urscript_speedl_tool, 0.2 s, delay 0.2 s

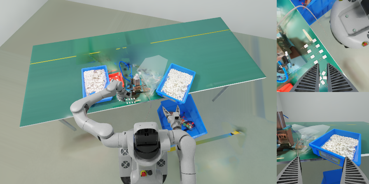R 277 1245 534, -6 38 92, 100 -2 7, 119. L -136 1331 654, 12 99 9, -39 13 -91, 21. Camera 1417, 0 87 48, 100 1 0

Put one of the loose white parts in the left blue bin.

speedl(in_tool([0.000, 0.000, 0.000, 0.00, 0.00, 0.00]), a=5) # right
rq_move(2) # right
speedl(in_tool([0.004, -0.024, -0.024, 0.11, 0.03, -0.05]), a=5) # left
rq_move(213) # left
